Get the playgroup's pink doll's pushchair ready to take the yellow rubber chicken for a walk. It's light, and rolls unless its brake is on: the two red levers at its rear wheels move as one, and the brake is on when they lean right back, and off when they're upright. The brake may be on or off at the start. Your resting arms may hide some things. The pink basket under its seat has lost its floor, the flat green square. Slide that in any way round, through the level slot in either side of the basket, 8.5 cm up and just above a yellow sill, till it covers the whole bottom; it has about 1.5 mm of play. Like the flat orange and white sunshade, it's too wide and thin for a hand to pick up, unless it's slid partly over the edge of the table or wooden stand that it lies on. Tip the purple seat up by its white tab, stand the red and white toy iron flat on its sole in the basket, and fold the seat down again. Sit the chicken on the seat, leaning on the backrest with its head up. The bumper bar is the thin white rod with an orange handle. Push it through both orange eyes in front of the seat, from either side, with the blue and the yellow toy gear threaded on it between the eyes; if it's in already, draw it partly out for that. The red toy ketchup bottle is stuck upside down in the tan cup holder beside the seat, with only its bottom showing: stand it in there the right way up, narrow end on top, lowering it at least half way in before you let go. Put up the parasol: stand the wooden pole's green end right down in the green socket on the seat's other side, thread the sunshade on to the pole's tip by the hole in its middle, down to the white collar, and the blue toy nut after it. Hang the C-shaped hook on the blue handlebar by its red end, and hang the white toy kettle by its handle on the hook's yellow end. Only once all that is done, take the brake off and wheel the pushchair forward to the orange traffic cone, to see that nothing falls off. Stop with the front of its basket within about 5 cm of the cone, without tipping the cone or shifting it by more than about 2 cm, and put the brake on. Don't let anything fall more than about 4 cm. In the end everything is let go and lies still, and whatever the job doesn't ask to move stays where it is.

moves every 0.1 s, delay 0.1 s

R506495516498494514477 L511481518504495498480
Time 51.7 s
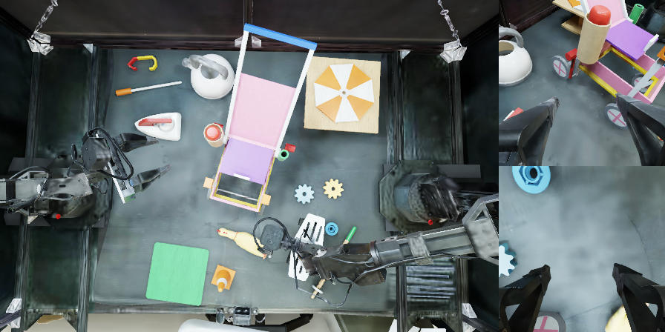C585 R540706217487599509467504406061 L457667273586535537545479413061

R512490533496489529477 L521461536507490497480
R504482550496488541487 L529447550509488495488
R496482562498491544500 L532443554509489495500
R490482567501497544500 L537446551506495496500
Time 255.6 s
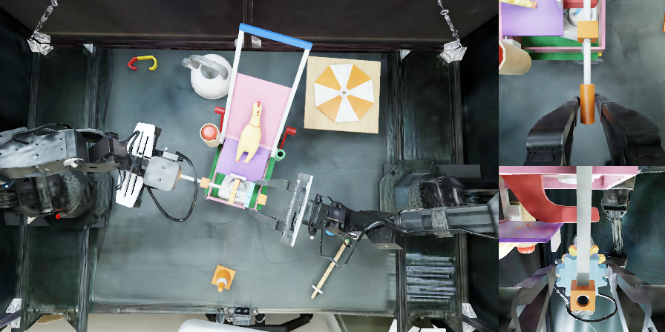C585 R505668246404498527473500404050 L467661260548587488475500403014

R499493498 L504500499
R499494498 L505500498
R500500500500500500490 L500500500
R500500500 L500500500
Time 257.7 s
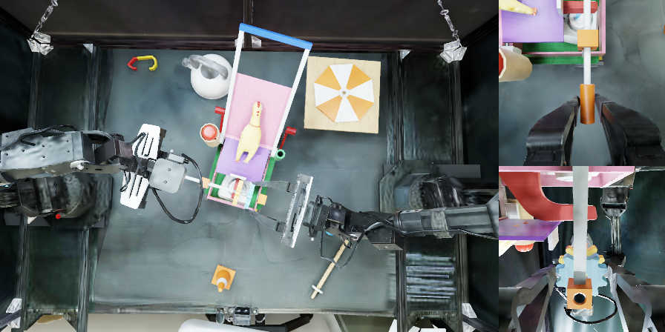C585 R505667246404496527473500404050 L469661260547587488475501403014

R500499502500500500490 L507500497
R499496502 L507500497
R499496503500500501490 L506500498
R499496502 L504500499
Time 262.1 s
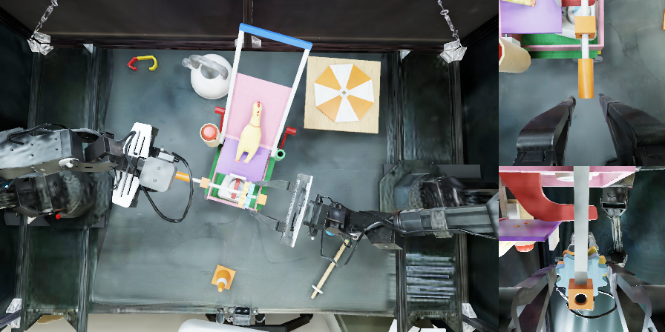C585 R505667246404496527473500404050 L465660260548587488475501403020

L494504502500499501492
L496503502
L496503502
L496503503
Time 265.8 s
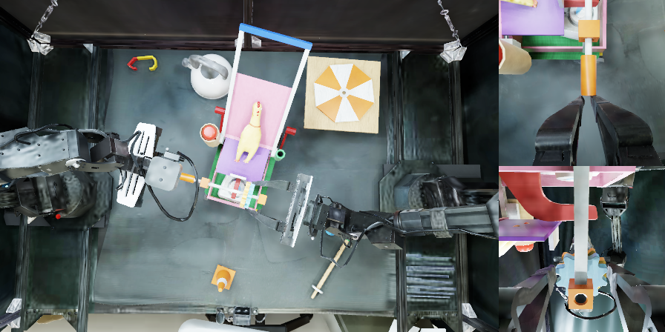C585 R505667246404496527473500404050 L468661260547587488476500403005

L505496497500500499500
L504498497
L504498497
L504498497
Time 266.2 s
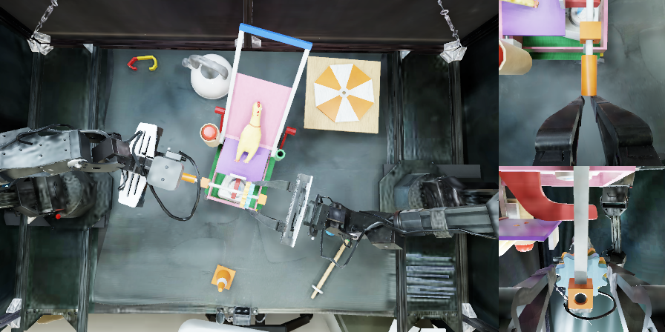C585 R505667246404496527473500404050 L468661260547588489476500403005

L504497497
L503497497
L504497497
L504498497
L504498497
L504497497
L503497497
L503497497
L503497497
L504498497
L503497497
L503497497
L503498497
L504498497
L504498497
L503497497
L503497497
L503497497
L503497497
L504498497
L503498497
L503497497
L503497498
L503497498
R500499501500500499514 L503497498
R500500500500500499511 L503497498
R500499500500500500509 L503497498
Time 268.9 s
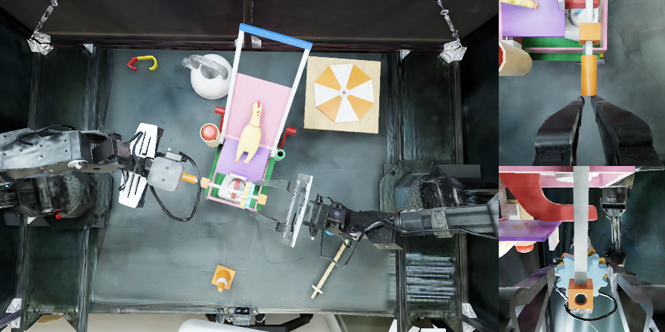C585 R505668246404497527473499404055 L468661260547587489476500403005

R500497500 L502498498
R500497500 L502498499
R500497500 L502498499
R500497500 L506497498
R500497500 L509497497
R500497499 L512497496
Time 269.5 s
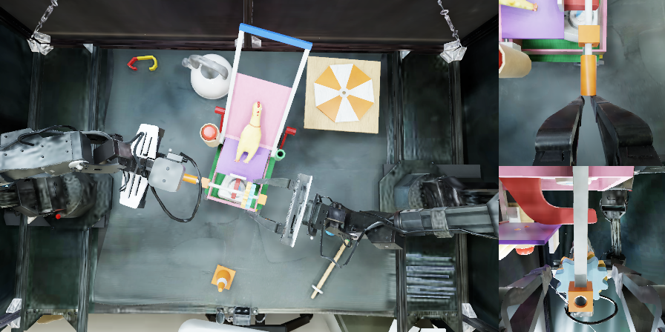C585 R505668246404498527473499404059 L469661260547587489476500403005

R500497500 L512497496
R500497500 L509496497
R500497501 L505496499
R500497500 L502498500
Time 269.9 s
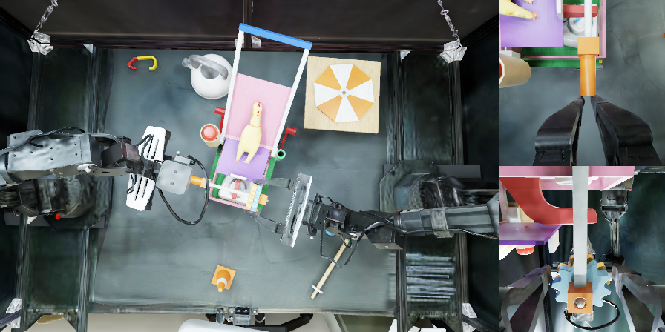C585 R505668246404498527473499404059 L471662259547588488476500403005

R500497500 L500500501500500500500
R500498500
R500498499
hold
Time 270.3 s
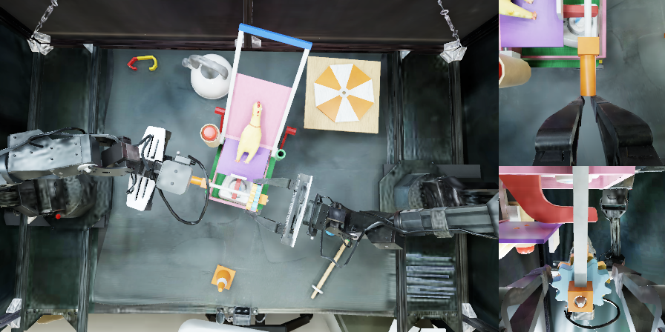C585 R505668246404497527473499404059 L471662259547588488476500403005

R499498500
hold
hold
R499498499
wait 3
R499480499 L486490505500498499500
R498461497500500501500 L473481510499498499500
R499450505495506499500 L464475516493488494533
R500450512491512495500 L461476520486478490533
R494466520487515489481 L472485515478472492521
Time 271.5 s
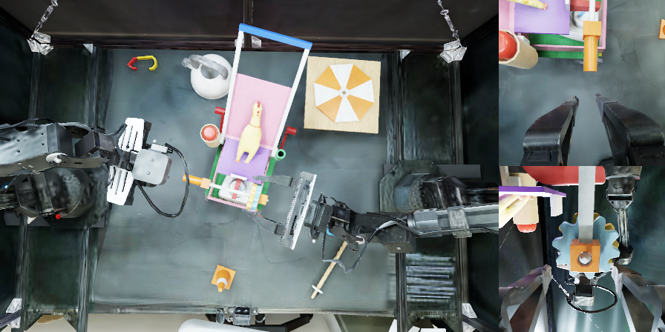C585 R505656248405499532468500405059 L464654263553584488483496401026

R486479527485517486481 L483494510473470496500
R472492541485520482489 L495500505469472502500
R461498553486522480500 L500500504467474505500
R462503554484522478500 L502502505466476508500
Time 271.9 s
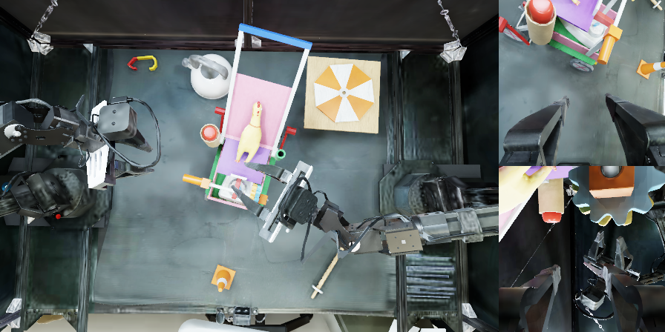C585 R498648258416521551448498415041 L458650268562577483518466408038

R466504548481522477500 L504501506465478509500
R471512541479515480500 L504500508464481510500
R472518538479508484500 L503500510464482511500
R482522525486503492500 L503498512463485511500
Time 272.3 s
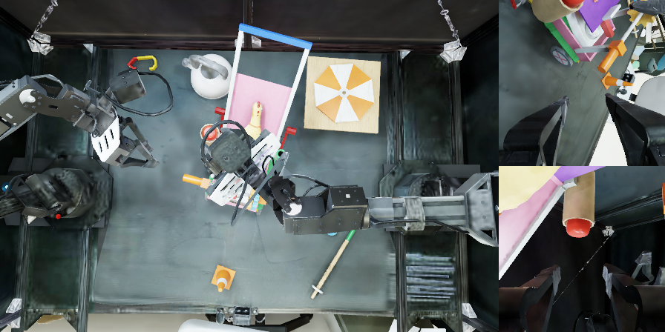C585 R487651274440553560430502429041 L458653271559574467546436439038

R492523512492502497500 L503496514462487511500
R496513500 L503495517461488510500
R497504497 L503492519460489508500
R498501497 L505491520460490508500
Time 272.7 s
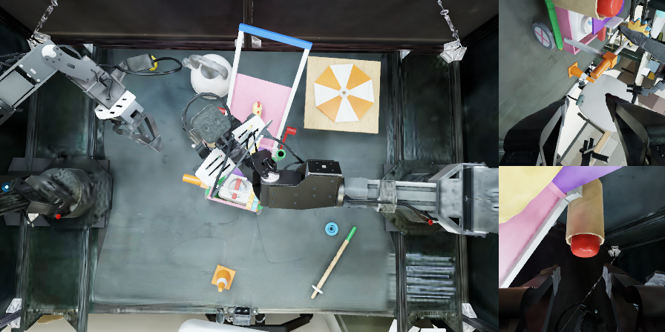C585 R485657279446562557428500431041 L459654277558561446563425482038

R498500497 L507491521460490508500
R498499497 L510493521461489508500
R499499498 L512493521461489509500
R498498497 L514495520461490511500
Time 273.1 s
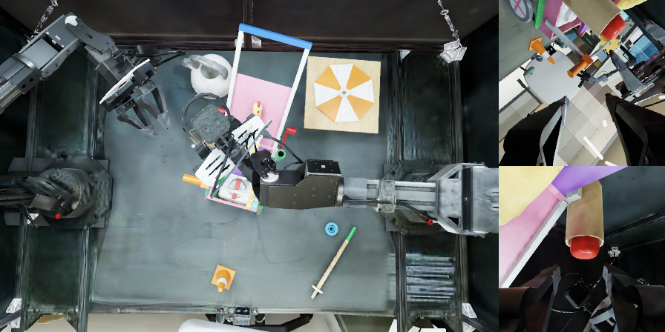C585 R485658279446562557428500431041 L462654283561538431571435528038

R498499497 L516497519462491512500
R499499498 L517500518462492514500
R498499497 L519502518462493515500
R498498497 L517502516466494513500
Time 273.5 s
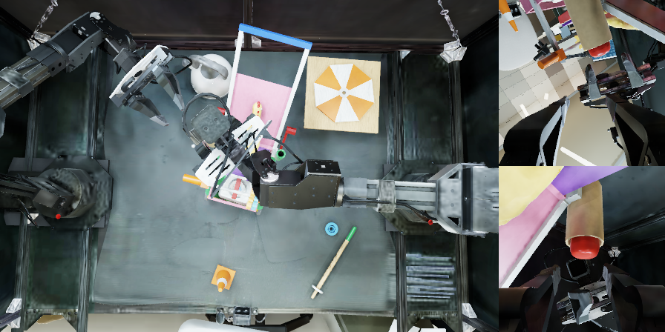C585 R485658279446562557428500431041 L467655289566515426574470560038

R498498497 L514502513471495511500
R499499497 L508499506482498506500
R498499497 L503497501492500502500
R498498497 L499496498497501500500
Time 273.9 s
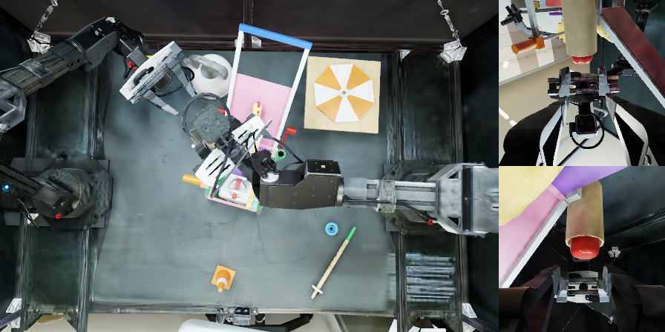C585 R485658279446562557428500431041 L471657293570502429571498570038

R498498497 L497497497
R499498497 L497497497
R499499498 L497497497
R498499497 L498497496
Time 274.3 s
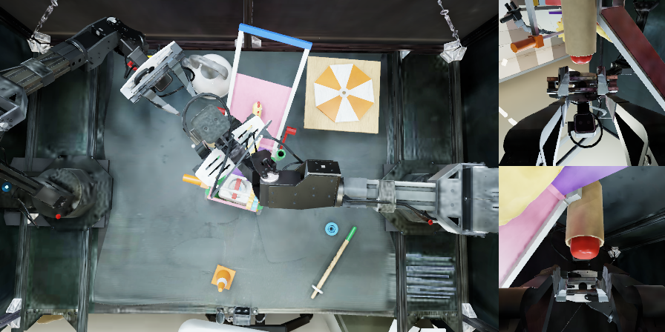C585 R485658279446562557428500431041 L471657293570501428572499570038

R498499497 L498496497
R498498497 L498496496
R498498497 L498496496
R498498497 L497496496
R498499497 L497496496
R498498497 L498497497
R499498498 L498496497
R498497497 L498496496
R498498497 L497496496
R498499497 L498496496
R498498497 L498497496
R498498497 L498496496
R498498497 L497496497
R499498497 L497497497
R499499498 L498497497
R499499497 L498497497
R499499497 L498498497
R499499497 L498497497
R499499497 L498498497
R499499497 L498496497
R499499497 L499497497
R499499497 L498497497
R500502496500498502500 L498498497
R500504495501497503500 L498497497
R500511496501498502500 L498498497
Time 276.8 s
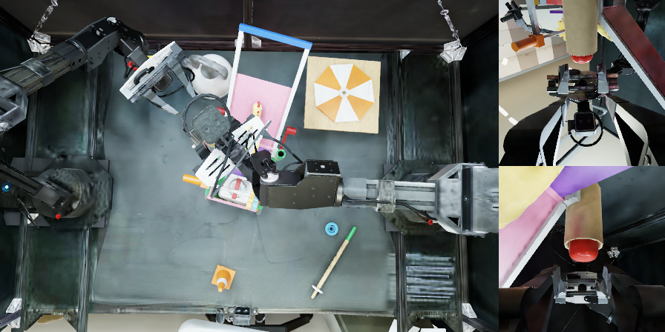C585 R484659279446562556428500431041 L471657293569501428572500569038

R499516497 L499497497
R499509496 L499497497
R499504497 L498497498
R499501497500498500472 L498498497
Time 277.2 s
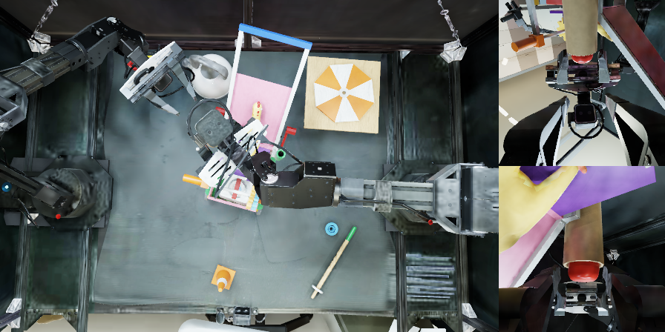C585 R485664279445561556428499430041 L471657293569501428572500569038

R499500497500499500472 L498497497
R500500499500500500480 L498497497
R501502499499500499484 L498498497
R501503500499500499484 L498497497
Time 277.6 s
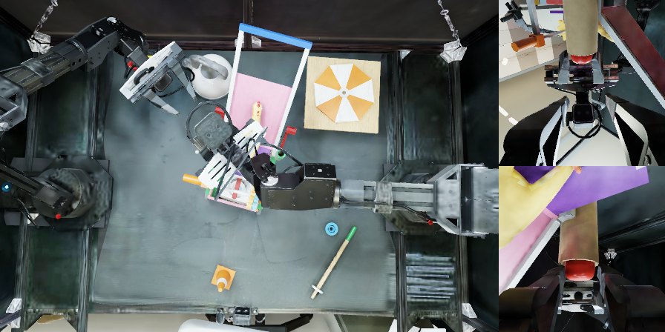C585 R484663278443561556429499429030 L471657293569501428572500569038

R501502501499500499484 L499497497
R501502502 L499497497
R501501503500500500490 L498498497
R501501502 L498497497
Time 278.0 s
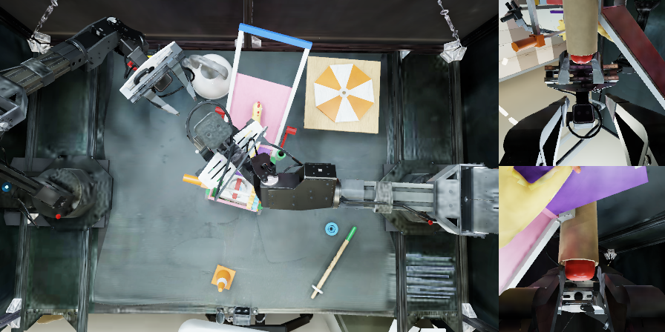C585 R484663278444561556429499429028 L471657293569501428572500569038

R501502501500500500488 L498497497
R501501501500500500489 L498498497
R501502501500500500489 L498497497
R501502501 L498497497
R501501502 L498498497
R501502501 L498498497
R501502501 L498497497
R501502501 L499497498
L499497498
L498497498
R501502501 L499498497
R501502501 L499498497
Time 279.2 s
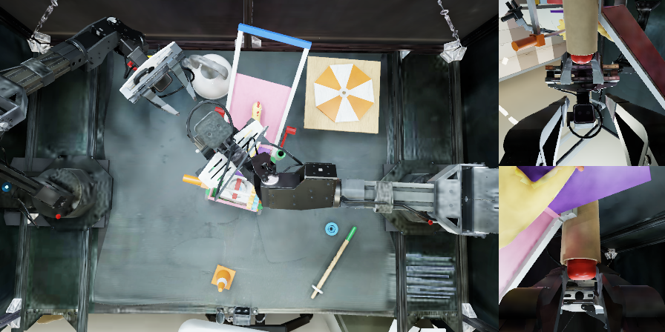C585 R484663278444561556429499430026 L471657293569500428572500569038

R500502501 L499497498
R501502501 L499497498
R501503501 L498497498
R500502501 L499497498
L499498498
L499497498
L499497497
R501502501 L499498497
R501502501 L499498497
R501503501 L499497498
L498498498
R501502501 L499498498
R501482501 L499498498
R500462501500500502490 L499498498
R499450502500501503490 L499498498
R500448502500501503490 L499498498
R500450502 L499498498
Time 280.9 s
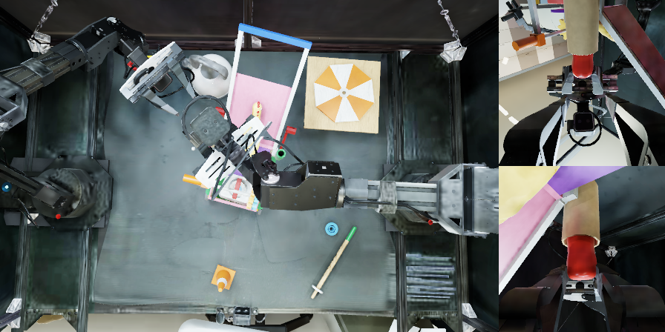C585 R484656278445562556429500430026 L471657293569500428572500569038

R500452501500501502490 L499498498
R500457502
R499463500
R498478500
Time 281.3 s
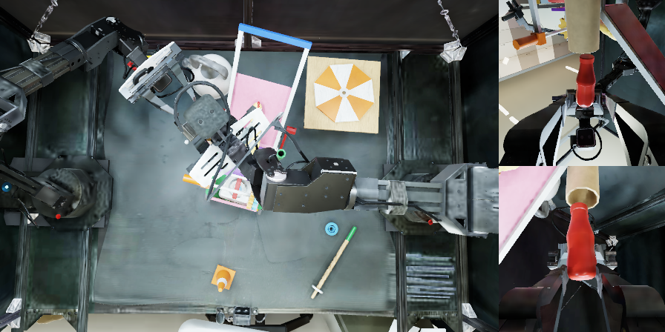C585 R484642279445562557428500431026 L471657293569500428572500569038

R498487500
R498495499
R499498499500499500490
R499497498
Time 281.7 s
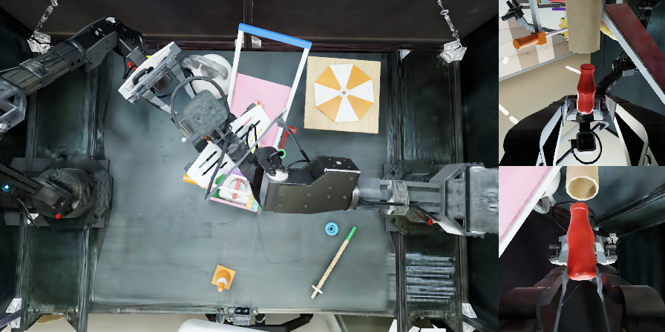C585 R484639279445562557428500431025 L471657292569500428572500569038

R499498499
R499497500
R499496500
R499497500
R499496499
R499496500
R499496499
R499496500
R499495500
R499496500
R499496500
R499496500
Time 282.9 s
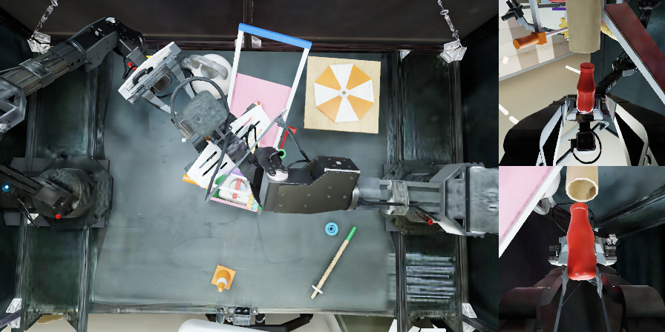C585 R484640278445562556428500430025 L471657292569500428572500569038

R499496500
R499496499
R499498500
hold
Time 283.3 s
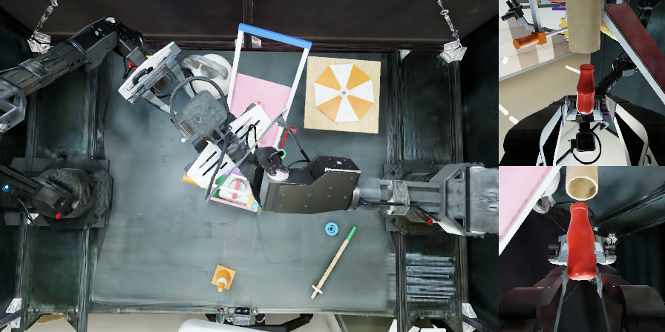C585 R484639278445562556428500430025 L471657292569500428572500569038

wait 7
L508500492499499501500
L517500484
L523499478
L524499475
